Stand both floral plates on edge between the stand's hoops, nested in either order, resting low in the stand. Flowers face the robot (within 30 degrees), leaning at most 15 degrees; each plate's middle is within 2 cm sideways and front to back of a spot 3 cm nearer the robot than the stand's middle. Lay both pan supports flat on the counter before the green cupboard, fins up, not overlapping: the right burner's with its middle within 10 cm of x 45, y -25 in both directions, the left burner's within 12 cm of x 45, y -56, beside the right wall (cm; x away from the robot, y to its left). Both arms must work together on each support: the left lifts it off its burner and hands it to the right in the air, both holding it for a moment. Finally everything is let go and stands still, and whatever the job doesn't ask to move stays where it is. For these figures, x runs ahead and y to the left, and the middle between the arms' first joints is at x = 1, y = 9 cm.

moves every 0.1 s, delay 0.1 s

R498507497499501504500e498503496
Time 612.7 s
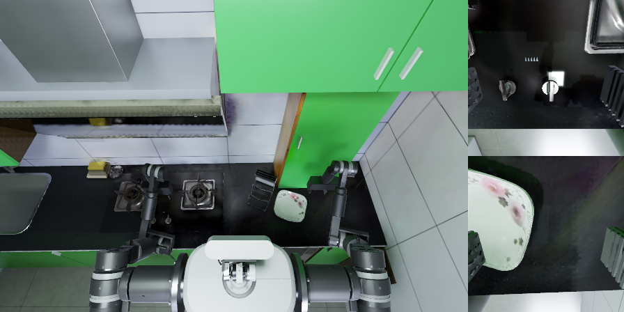C555 R615805408499600504600501499080e622788339 L399809400499600497600501501080e398790335

R492524485495503514500e494512484
R487541474492507525500e490520471
R487549466492512532500e487525461
R492546463493515532500e487525456
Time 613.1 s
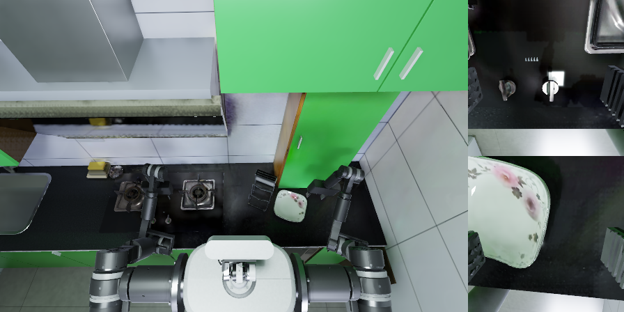C555 R612815403474597500596526492080e620792332 L399809400499600497600501501080e398790335

R497537466494514527500e489520461
R500524476496510518500e493513473
R500512487498504507500e496506487
R498505494
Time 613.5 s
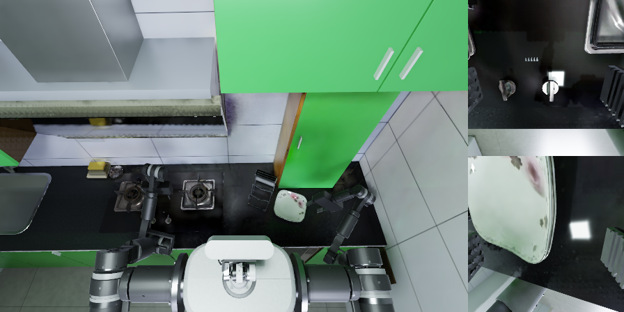C555 R611827392445583503580554475080e617799319 L399809400499600497600501501080e398790335

R497502496
R498501497
R498502497
R499501498
hold
R498503500500500501464
R498505500500500502464
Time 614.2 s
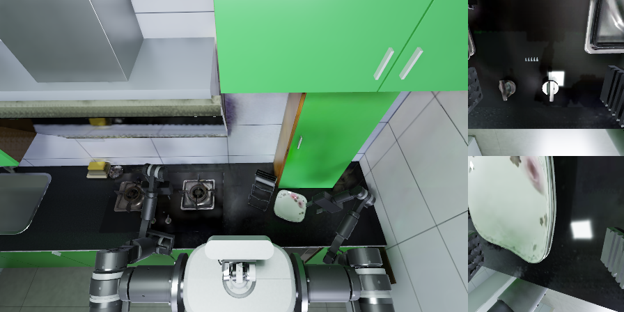C555 R610828392444583503580555475072e617800318 L399809400499600497600501501080e398790335

R496509500500500504480
R495512501501500505495
R496510500501500504500
R496510500501500503500
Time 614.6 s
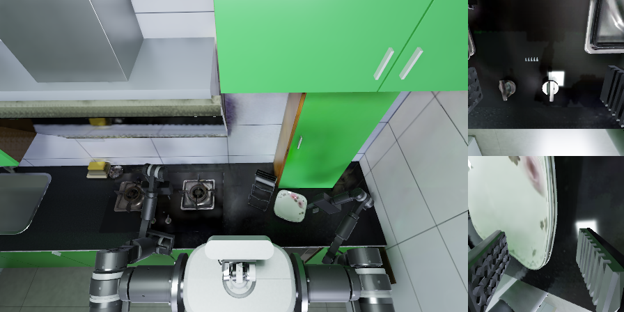C555 R609832392440580503577559476046e615800317 L399809400499600497600501501080e398790335

R495512501501500504500
R494513501501500505500
R494513501501501504500
R494513501501501504500
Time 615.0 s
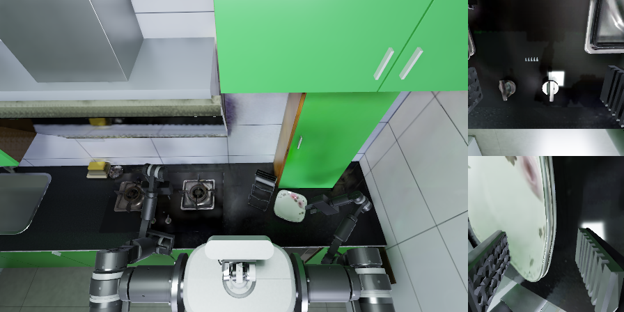C555 R607836393435576505574564477045e614801316 L399809400499600497600501501080e398790335

R494511500501500503500
R493511501500500502489
R492512502500500501489
R494509501500500501495
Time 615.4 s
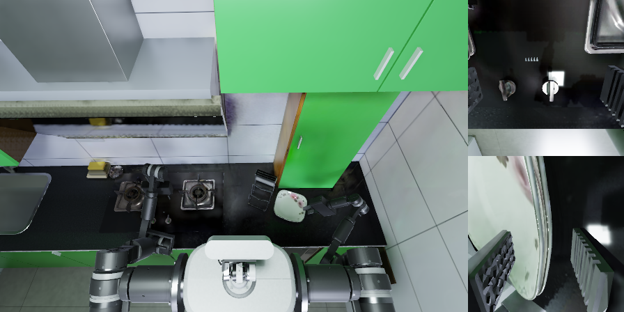C555 R604841394433574507571567477037e612801315 L399809400499600497600501501080e398790335

R493508501500500501491
R492510502500500500492
R493508501499499500494
R496504500
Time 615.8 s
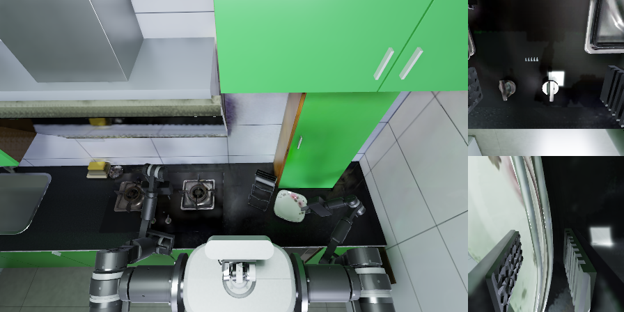C555 R601845395432573507570567477027e611801315 L399809400499600497600501501080e398790335

R498503500500500500491
R499503500500500500492
R500502500500500500479
R500501500500500500481
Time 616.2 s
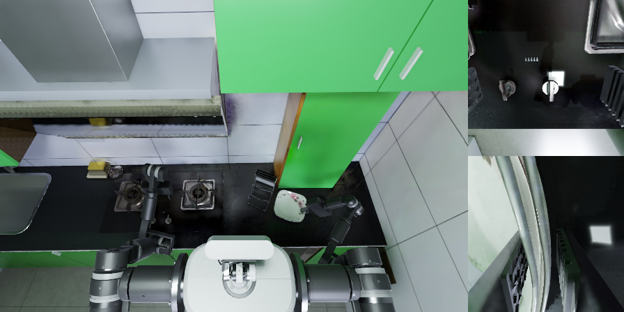C555 R601846395432573506570567477014e610801315 L399809400499600497600501501080e398790335

R500500500500500500491
R500500500500500500491
R501500500500500500491
R501498500
R500497499
R500492499
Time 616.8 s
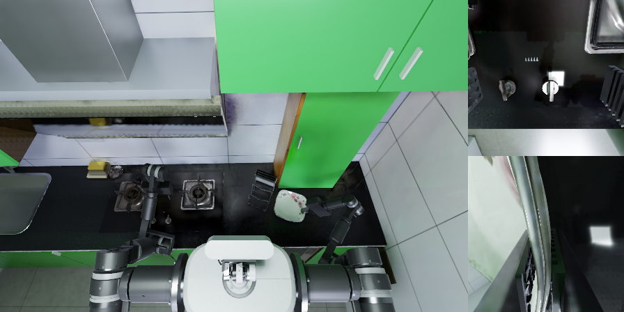C555 R601846395432573506570568478009e610801315 L399809400499600497600501501080e398790335

R500488499
R501482499501498498491
R501477498501497496492
R501470499501495494492
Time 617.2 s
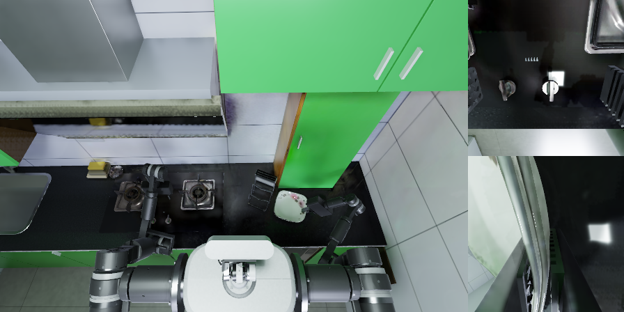C555 R601841394433575505572566478009e611801315 L399809400499600497600501501080e398790335

R500466499502492493492
R501462499503490491492
R501461499503489489492
R501459500504488487492
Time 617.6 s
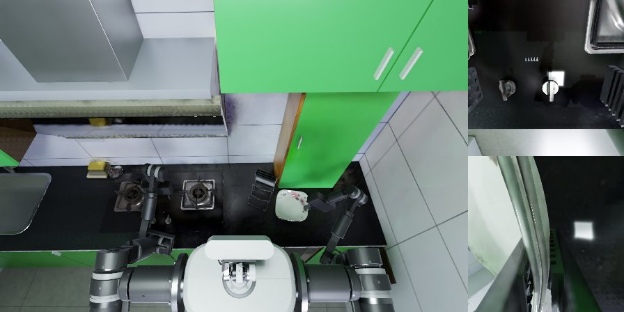C555 R601827392442581499581557488009e613799320 L399809400499600497600501501080e398790335

R500458500504487486492
R501458500504487487492
R501458500504487487492
R501462501503488488492
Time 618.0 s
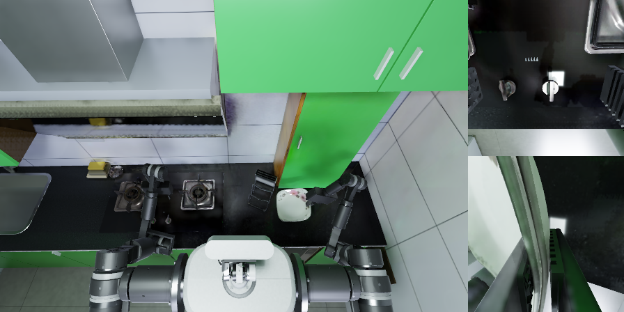C555 R601810391459591493591541506009e619795328 L399809400499600497600501501080e398790335

R501465501503489489492
R501471501503491491492e519483520
R500476501503493493492e519485516
R502485501502495495492
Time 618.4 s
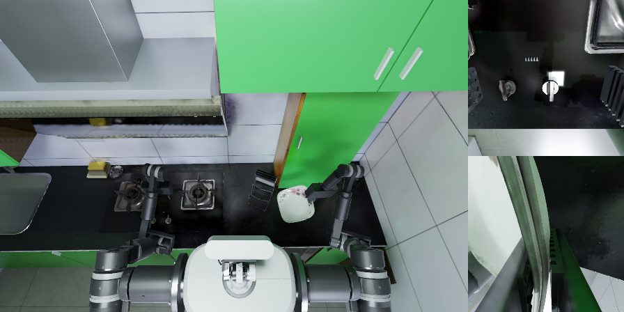C555 R600797391473596491594528520009e624788337 L399809400499600497600501501080e398790335

R501491501501497497492
R501496500
R500498501e506497501
R500499500e505498501
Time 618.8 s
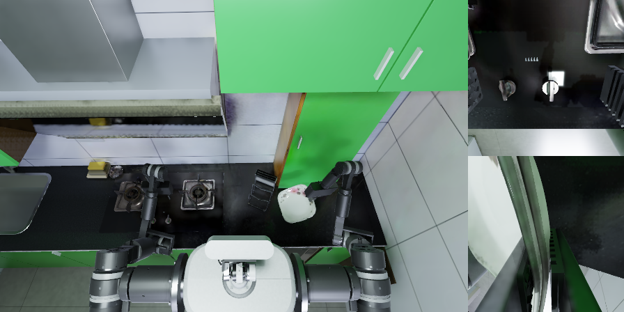C555 R600794391477597491594524524009e627786340 L399809400499600497600501501080e398790335

hold
hold
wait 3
R498499501e499499501
R492499502500498499492e496498504
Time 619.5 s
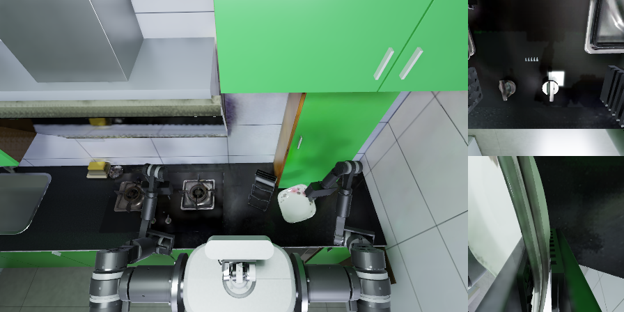C555 R600794391478597491594524525009e627785340 L399809400499600497600501501080e398790335

R483497504500495498492e492496508
R473495506500493498492e488493513
R465493507501491497492e484491516
R460491507502490496492e480488519
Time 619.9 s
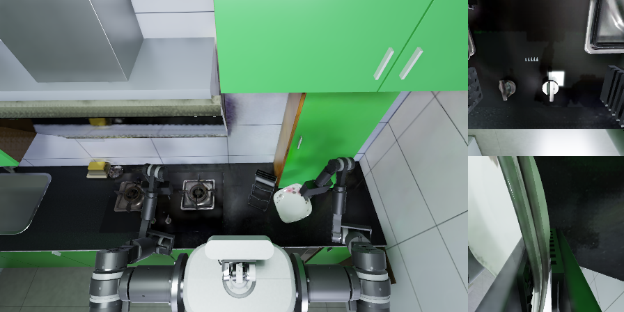C555 R593792392481598490593521531009e624783344 L399809400499600497600501501080e398790335

R455489506503488494492e477485521
R452488505504487492492e475482523
R450486504505485491492e474478525
R450484503506485489492e473475526
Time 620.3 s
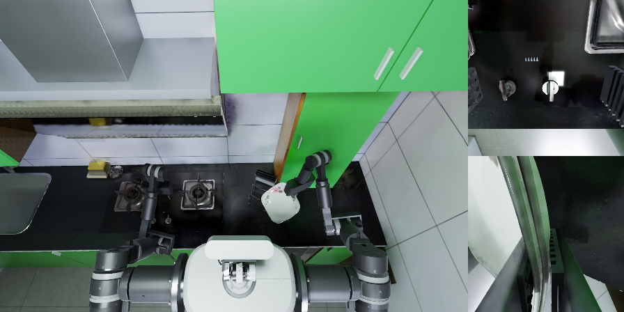C555 R575789395493599492588510547009e615777352 L399809400499600497600501501080e398790335

R451484502508485487492e472472526
R454483501510484486492e472470525
R458483501512484485492e473468523
R462483501514485484492e473466522
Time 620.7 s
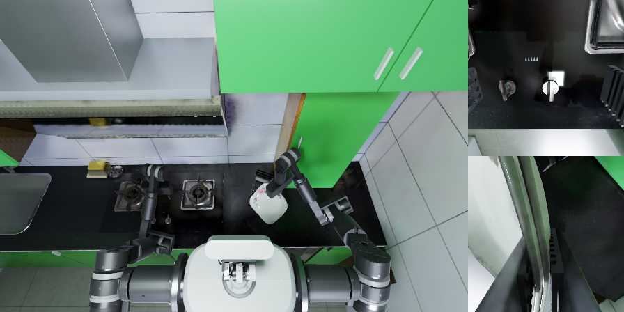C555 R556783395513599504575488565009e604766362 L399809400499600497600501501080e398790335

R467484502515486483492e474464521
R472484504516487483492e476464519
R477483506518488483492e477464516
R481482507519489483492e478465514
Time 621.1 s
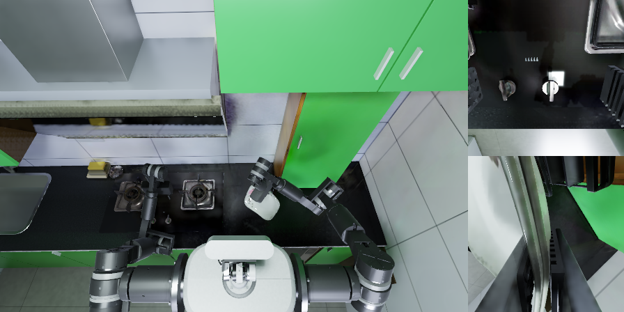C555 R543777396533590529555457572009e594752370 L399809400499600497600501501080e398790335

R485482509518490485492e480466512
R488483510517491486492e483468510
R491483510516492487492e485471508
R492484509514494489492e487475506
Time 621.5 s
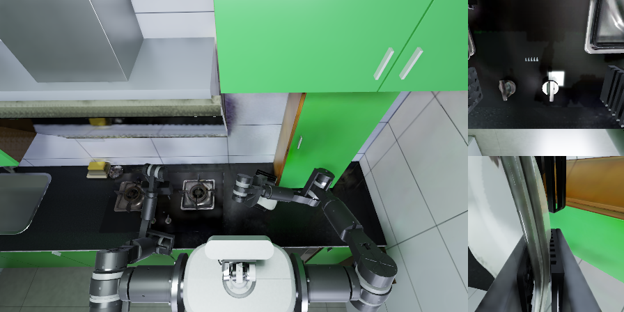C555 R537770400544571555533430563009e587739374 L399809400499600497600501501080e398790335

R495487508512495492492e490479504
R496490507509496494492e493485503
R498493504505498496492e496491502
R499497501e498496501
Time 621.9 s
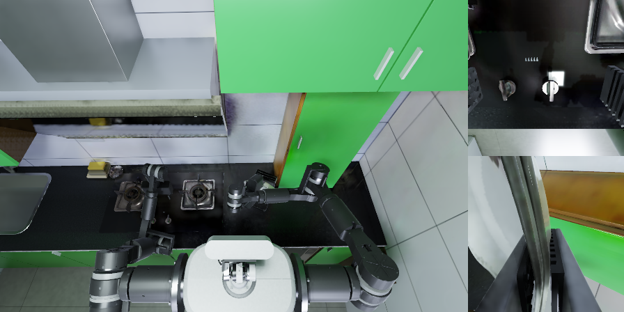C555 R535766403547556568521418553009e583732376 L399809400499600497600501501080e398790335

hold
hold
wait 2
R500503501
R501507502501500501492
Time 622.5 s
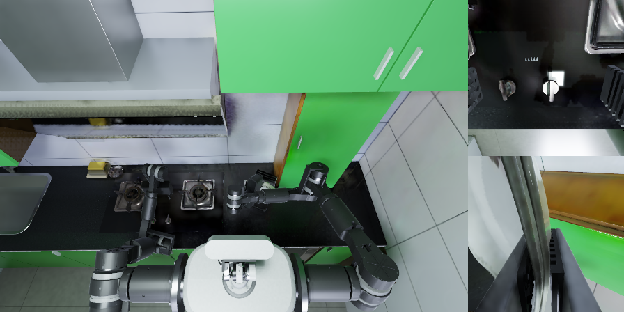C555 R535765403548555568520417553009e583731376 L399809400499600497600501501080e398790335

R501511503502501501492
R502513503
R502515503501501500492
R501511502
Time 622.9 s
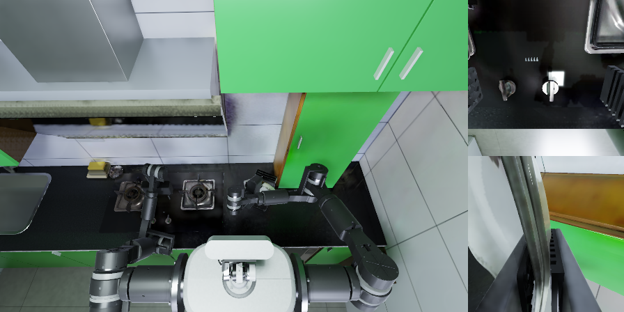C555 R535770404547554569522417551009e583734375 L399809400499600497600501501080e398790335

R501511500501500500492
R501513500
R501515500501501500492
R500514500
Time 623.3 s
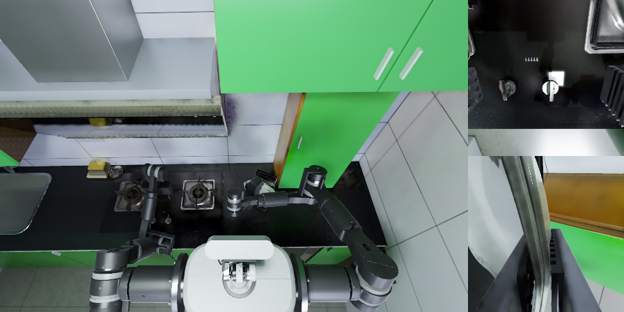C555 R536774405547553570522416549009e584737375 L399809400499600497600501501080e398790335

R500514499
R500514499
R500515498e502515494
R500514498e502515494
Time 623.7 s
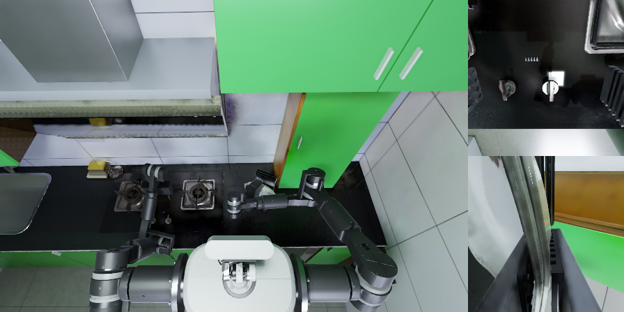C555 R536780405548553570522415548009e584740373 L399809400499600497600501501080e398790335

R500515498
R500515500499500501492
R501515501
R501513501
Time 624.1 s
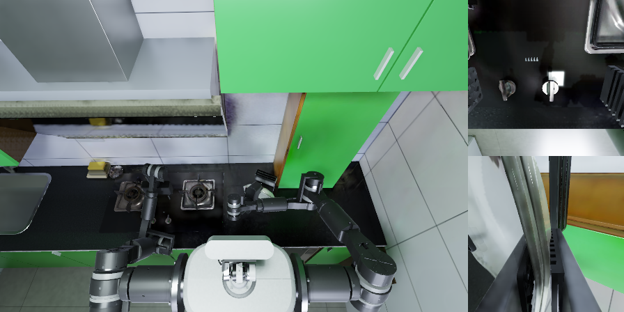C555 R535786404547554570523416549009e584745371 L399809400499600497600501501080e398790335

R502513501498500500492
R502514502497500501492
R503515503497500501492
R502513503497500501492
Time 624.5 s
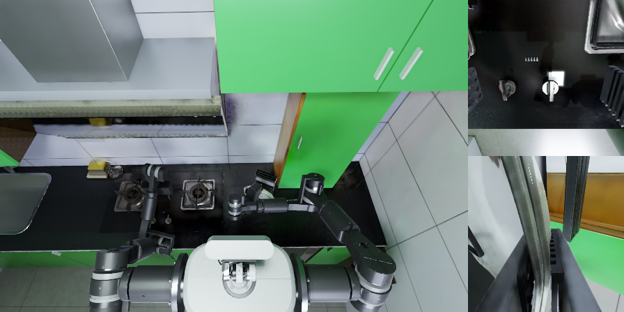C555 R536791405547556568524418551009e586747371 L399809400499600497600501501080e398790335

R503512504497500501492
R503511504497500502492e507509497
R503510504496501502492e507509497
R503510503496501501492
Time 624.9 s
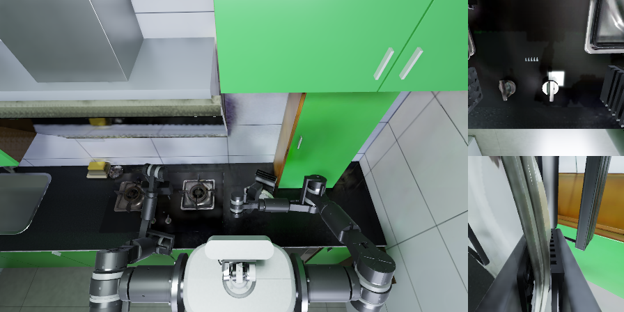C555 R537796407545560566526420555009e588750370 L399809400499600497600501501080e398790335

R502508503497500501492
R502507503
R502506502498500501492
R501506501
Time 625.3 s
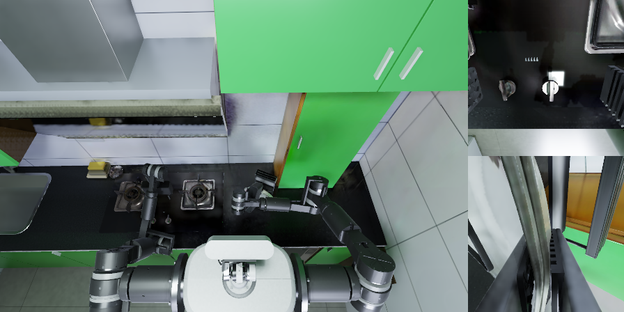C555 R537799408544563563527423558009e590751369 L399809400499600497600501501080e398790335

R501506502
R501505502499500501492
R501505501
R502504501499501500492
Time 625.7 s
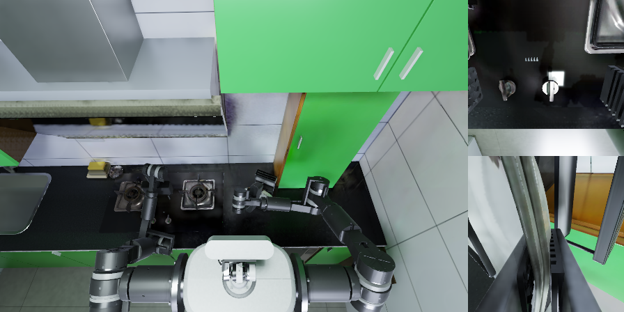C555 R537801409544565562528424559009e591752369 L399809400499600497600501501080e398790335

R501504501
R500503501499500500492
R501503500
R501503500499500501492
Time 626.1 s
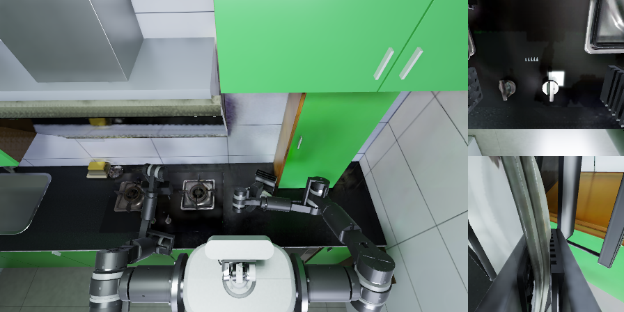C555 R538803410544565561528425560009e591753369 L399809400499600497600501501080e398790335

R501503501
R501503501
hold
R500502500
